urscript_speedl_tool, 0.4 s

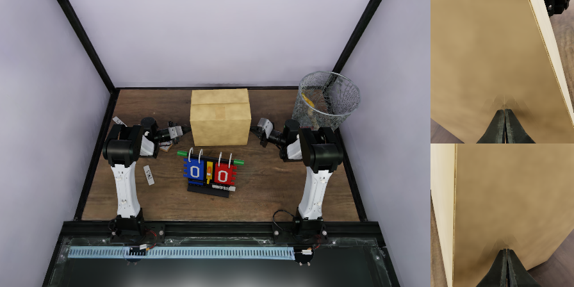R 150 873 604, -84 17 52, 47 -25 84, 0. L -123 879 607, 94 10 33, 25 45 -86, 0. Camera 959, -1 86 52, 100 1 0

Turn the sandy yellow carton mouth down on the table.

speedl(in_tool([0.084, 0.033, 0.040, 0.03, 0.06, -0.05]), a=5) # right
rq_move(255) # right
speedl(in_tool([0.038, -0.061, -0.014, -0.02, 0.03, -0.01]), a=5) # left
rq_move(255) # left
